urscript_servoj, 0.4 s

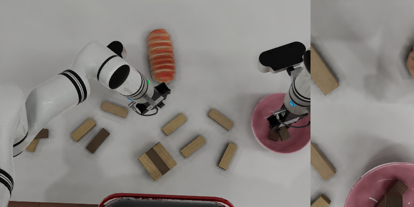R joints 51 85 -140 -57 79 76 8, 315 -279 73, -16 -5 -99, 38 -93 -1, 21. L joints -65 -109 145 42 -86 -49 -78, 368 13 40, 4 -29 -96, 63 -74 25, 0. Camera 104 15 1061, 25 1 -97, 4 -100 0
servoj([0.8883, 1.4888, -2.4361, -0.9906, 1.3835, 1.3317, 0.1328]) # right
rq_move(170) # right
servoj([-1.1401, -1.9110, 2.5361, 0.7286, -1.4945, -0.8568, -1.3651]) # left
rq_move(255) # left

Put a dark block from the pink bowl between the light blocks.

servoj([0.9694, 1.4954, -2.3870, -1.1501, 1.4096, 1.4267, 0.6393]) # right
rq_move(255) # right
servoj([-1.1401, -1.9119, 2.5366, 0.7286, -1.4940, -0.8561, -1.3651]) # left
